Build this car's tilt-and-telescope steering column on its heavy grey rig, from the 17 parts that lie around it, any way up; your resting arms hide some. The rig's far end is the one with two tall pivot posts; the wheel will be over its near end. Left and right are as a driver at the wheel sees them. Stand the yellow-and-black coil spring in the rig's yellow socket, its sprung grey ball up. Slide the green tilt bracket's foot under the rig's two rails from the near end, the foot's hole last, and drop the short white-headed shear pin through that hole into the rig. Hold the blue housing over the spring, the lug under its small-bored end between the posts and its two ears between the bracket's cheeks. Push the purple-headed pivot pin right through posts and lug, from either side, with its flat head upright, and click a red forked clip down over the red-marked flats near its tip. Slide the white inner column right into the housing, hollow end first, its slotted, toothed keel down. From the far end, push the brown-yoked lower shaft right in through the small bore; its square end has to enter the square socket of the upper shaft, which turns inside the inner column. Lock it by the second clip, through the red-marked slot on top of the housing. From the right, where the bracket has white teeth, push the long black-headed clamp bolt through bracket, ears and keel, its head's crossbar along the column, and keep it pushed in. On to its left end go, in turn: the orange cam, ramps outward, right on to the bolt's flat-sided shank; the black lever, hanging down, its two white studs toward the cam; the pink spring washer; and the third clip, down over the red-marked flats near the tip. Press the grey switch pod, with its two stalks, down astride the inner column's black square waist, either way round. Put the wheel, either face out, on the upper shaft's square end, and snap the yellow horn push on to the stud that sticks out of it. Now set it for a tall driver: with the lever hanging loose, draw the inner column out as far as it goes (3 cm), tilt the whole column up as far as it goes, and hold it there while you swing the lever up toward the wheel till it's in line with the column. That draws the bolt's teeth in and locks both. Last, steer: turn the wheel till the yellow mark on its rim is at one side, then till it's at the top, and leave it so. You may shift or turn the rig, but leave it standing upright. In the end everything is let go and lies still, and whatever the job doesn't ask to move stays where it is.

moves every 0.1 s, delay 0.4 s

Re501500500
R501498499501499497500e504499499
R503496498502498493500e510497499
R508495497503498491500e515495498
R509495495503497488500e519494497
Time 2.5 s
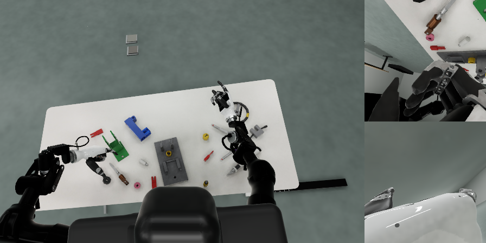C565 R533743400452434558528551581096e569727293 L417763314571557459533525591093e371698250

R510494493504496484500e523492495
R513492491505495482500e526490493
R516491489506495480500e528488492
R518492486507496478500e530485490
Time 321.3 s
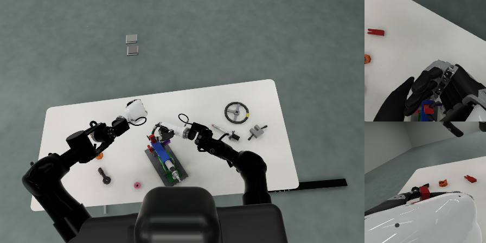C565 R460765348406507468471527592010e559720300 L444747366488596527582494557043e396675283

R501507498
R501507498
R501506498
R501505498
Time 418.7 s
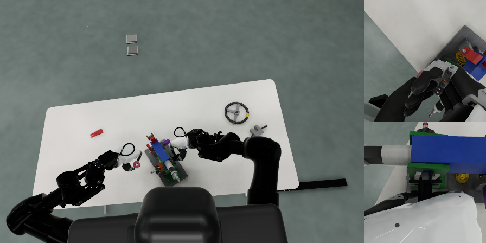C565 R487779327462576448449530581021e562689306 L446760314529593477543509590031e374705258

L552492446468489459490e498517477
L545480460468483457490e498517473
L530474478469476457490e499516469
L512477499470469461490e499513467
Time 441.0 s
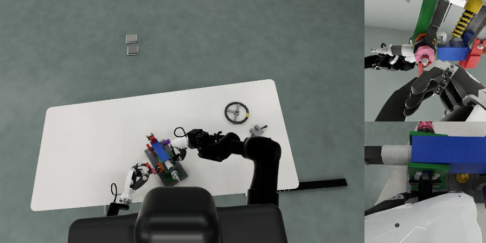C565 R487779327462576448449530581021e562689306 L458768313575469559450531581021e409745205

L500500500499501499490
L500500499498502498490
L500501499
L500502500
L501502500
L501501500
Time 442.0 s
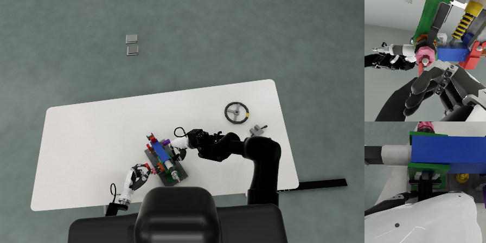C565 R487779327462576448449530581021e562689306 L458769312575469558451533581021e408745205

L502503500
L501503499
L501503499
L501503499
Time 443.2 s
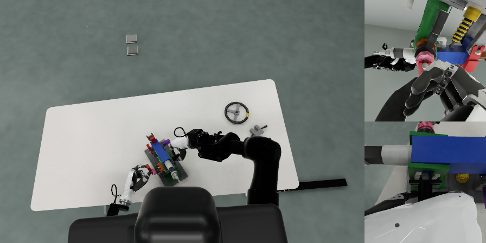C565 R487779327462576448449530581021e562689306 L458771312576469558452533581021e408746205

L501503499
L501503500
L501503500
L501503499
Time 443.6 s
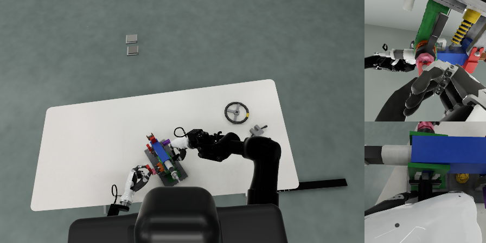C565 R487779326462576448449530581021e562689306 L458772311575469558452533581021e409746205

L501502500
L501502500
L501502500
L501502500
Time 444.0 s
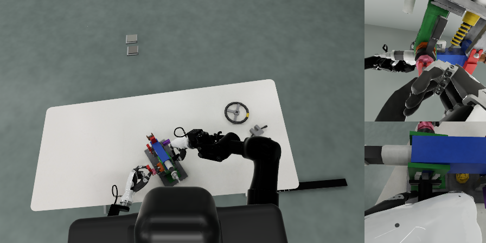C565 R487779326462576448449530581021e562689306 L458772311575469558452533581021e409746205

L501502500
L501502500
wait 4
L501501499500500500528
L501501499500500500528
L501501500500500500518
L500499500500500500505
hold
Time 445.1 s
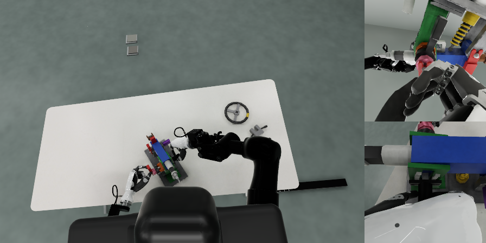C565 R487779327462576448449530581021e562689306 L459772311575469558451533581022e409746205

hold
hold
L490491496
L481483491
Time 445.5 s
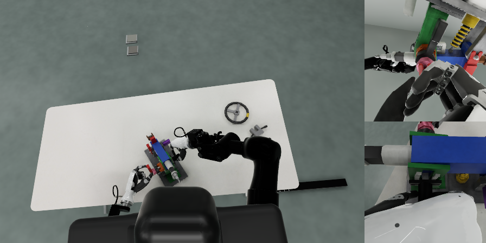C565 R487779327462576448449530581021e562689306 L459773311575469558452533581039e409745204

L480474496499500501496
L482467503
L489460514
L496460521
L499474515
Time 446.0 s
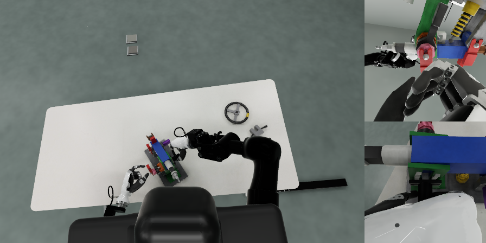C565 R487779327462576448449530581021e562689306 L454768310575469558451533581039e406743203

L501490505
hold
hold
L499505504500501502500e501503504
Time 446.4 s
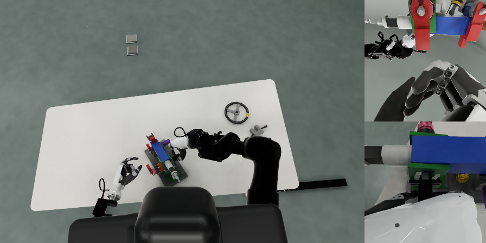C565 R487779327462576448449530581021e562689306 L450752316575469558451533581039e400740204

L499519514500503507500e505512513
L497535527498504513500e511521524
L495544537496504516500e514526534
L494545539495504516500e516525538
L495538534494503513500e515520535
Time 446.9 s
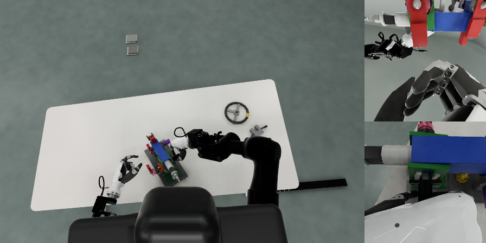C565 R487779327462576448449530581021e562689306 L450755317577472557451532581039e400742207

L498523523495501507500e510512524
L500506511e505505511
L501499504
hold
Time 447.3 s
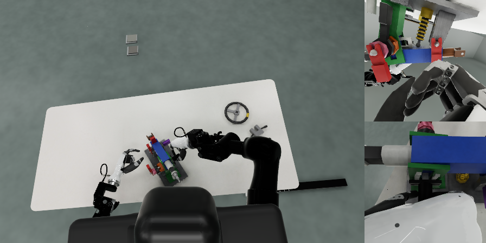C565 R487779327462576448449530581021e562689306 L447776332585498553449526582039e405750218

hold
hold
hold
L503500502
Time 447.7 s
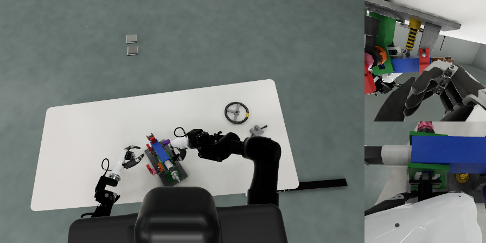C565 R487779327462576448449530581021e562689306 L447777334585501553449526582039e407753223

L506500504
L507500505
L506500505
L506500504
L505500503
L503499502
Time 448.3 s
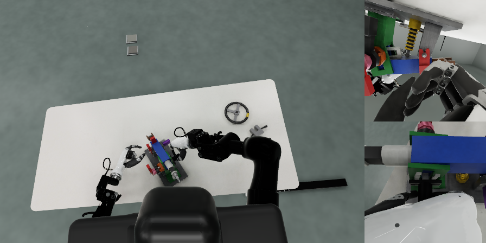C565 R487779327462576448449530581021e562689306 L449777335585501552449526582039e408753224

L503500502
L504500503
L504500503e496499505
L503500503e495499504
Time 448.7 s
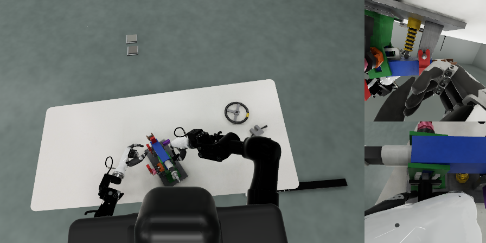C565 R487779327462576448449530581021e562689306 L451777337585501553449526582039e409754226

L500500503
L502500502
L503500502
L502500502
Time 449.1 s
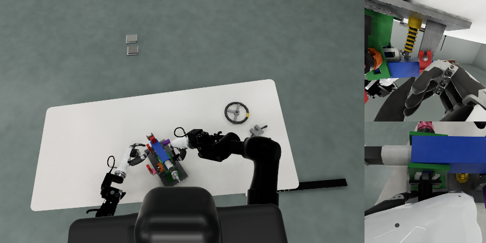C565 R487779327462576448449530581021e562689306 L453777338585500552449526582039e409754227

L502500502
L503500502
L503500502
L503500502
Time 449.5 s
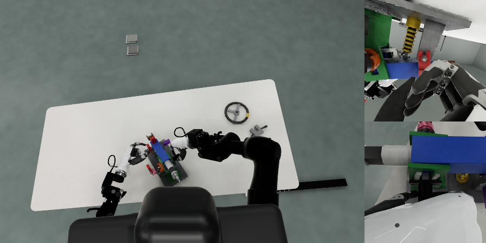C565 R487779327462576448449530581021e562689306 L454777338585501552449526582039e409754228

L503500502e495499504
L502500501501500500489e495498503
L497500501501500501489
L498501501
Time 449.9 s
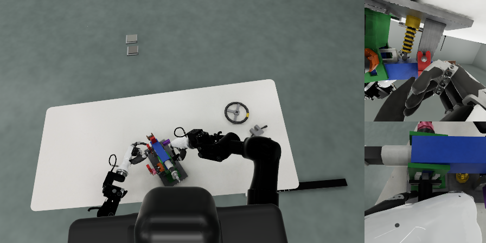C565 R487779327462576448449530581021e562689306 L455777339585501552449526582039e410755229

hold
hold
hold
L499500500500500500474
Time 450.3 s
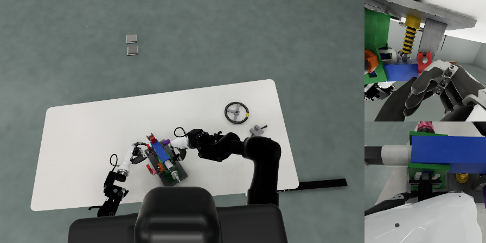C565 R487779327462576448449530581021e562689306 L455777339585500552449526582028e409754229

L500500500500500500474
L500500500500500500484
L500500500500500500484
L500500500500500500484
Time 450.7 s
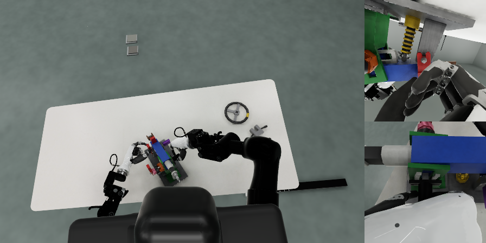C565 R487779327462576448449530581021e562689306 L455777340585501552449526582021e409754229

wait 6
L501499499504500503490
L502499497508500505490
L501500497507500504490
L501501497507500504490
L501500497508500505490
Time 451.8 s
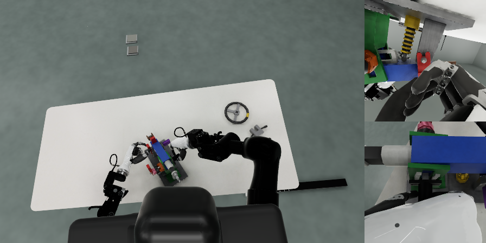C565 R487779327462576448449530581021e562689306 L456777339585501552449522583021e409754229

L501501497506499504490
L501501497507499504490
L502501497509500505490
L501501498506500504490e498499500
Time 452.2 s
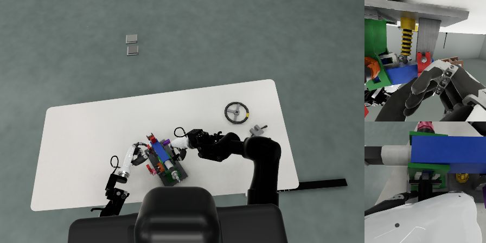C565 R487779327462576448449530581021e562689306 L456777338586501552449508585021e409754228

Le496499501
hold
hold
hold
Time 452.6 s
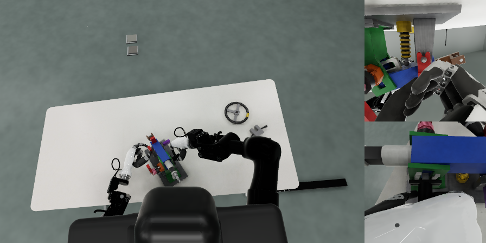C565 R487779327462576448449530581021e562689306 L457777337585500552448496585021e410754227

hold
L500500500500499500528
L500500500500499500528
L500500500500500500518
L501500499500500500505
hold
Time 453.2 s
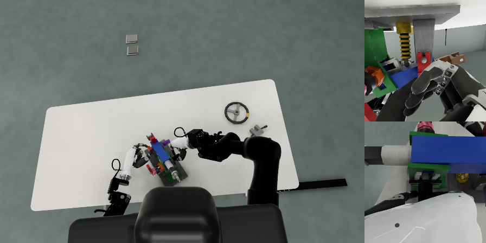C565 R487779327462576448449530581021e562689306 L457777337585501552448495585022e409754227

hold
hold
L490490494
L481480487
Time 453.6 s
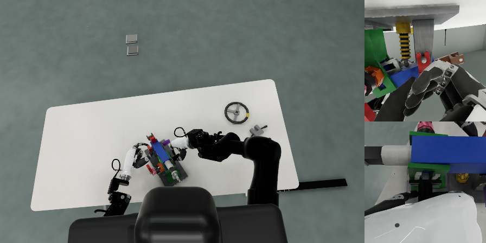C565 R487779327462576448449530581021e562689306 L457777337585501552448495585039e409754226

L468474486
L461472487
L457471490
L457472492
L457473493
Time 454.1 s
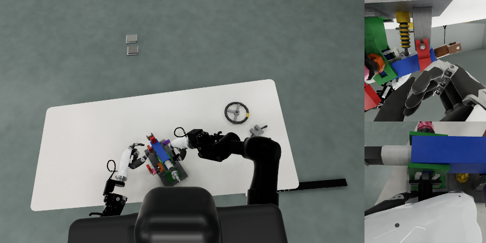C565 R487779327462576448449530581021e562689306 L451770335585500553447496585039e405751223

L459474493
L477486495
L495499497
hold
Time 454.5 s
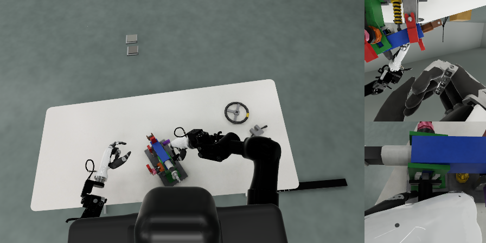C565 R487779327462576448449530581021e562689306 L433757332584499554446496584039e394743218

hold
hold
R500500500500500500520
R500500500500500500520
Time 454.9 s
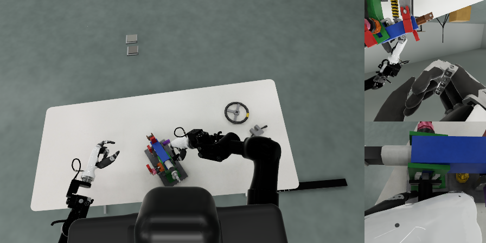C565 R487779327462576448449530581021e562689306 L424752331585501553447495585039e389737216

R500500500500500500513
hold
hold
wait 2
R501491502
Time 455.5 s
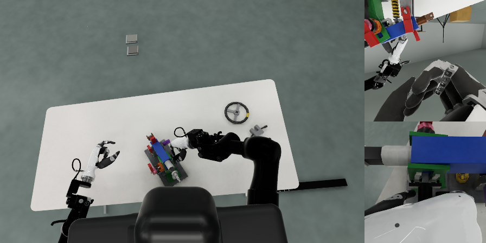C565 R487779327462576448449530581031e562689305 L425752331585501553447495585039e389737216

R502482505
R503473509501500500540
R504469510501500500540
R502480507501501501520
R500493503501501501506
hold
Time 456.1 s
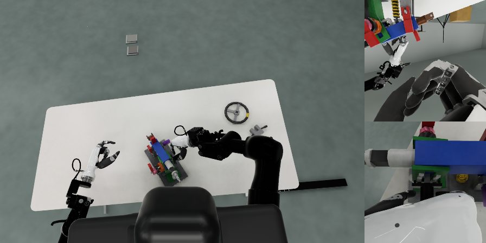C565 R488775327463576447449531581042e563687305 L425752331585501553447495585039e389737216

hold
hold
R500500503500501501500e502502500
R500501511499506505500e507508500
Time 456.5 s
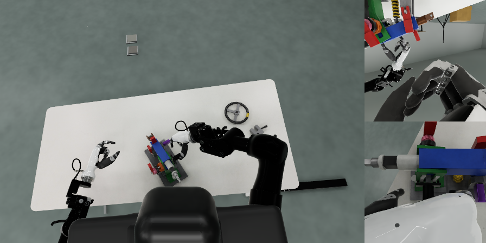C565 R489768329462577448450530581070e565683304 L425752331585501553447495585039e389737216

R503503523499514510500e516517498
R510506534499521514500e524524496
R523511544499527516500e529530492
R541516553499533515500e533534487
R562522557500537513500e536535481
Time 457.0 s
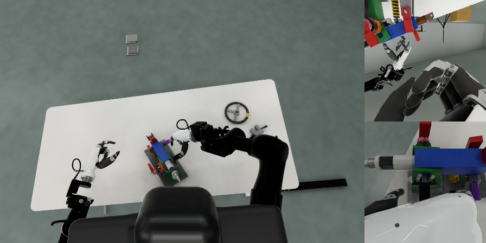C565 R489768334451573452455526586070e568687303 L425752331585501553447495585039e389737216

R585529556502540511500e537534476
R607535547503542507500e537531470
R625537534504542501500e535526467
R634535518504540497500e532521465
